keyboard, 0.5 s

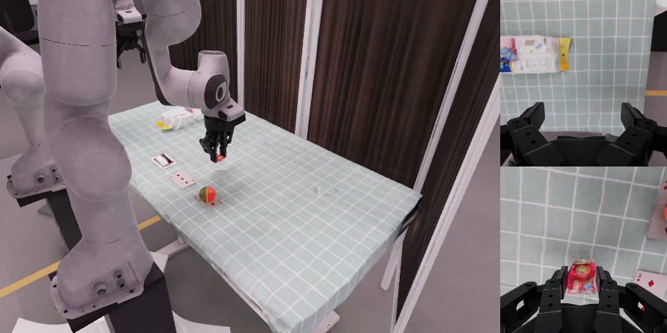R -103 612 963, 0 100 1, -64 0 -77, 32. L -433 417 1273, 0 100 1, -76 0 -66, 85. Camera 679, 0 56 83, 100 0 0

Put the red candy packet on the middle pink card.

R> a68 f2 s27 e6 x18 L> x1
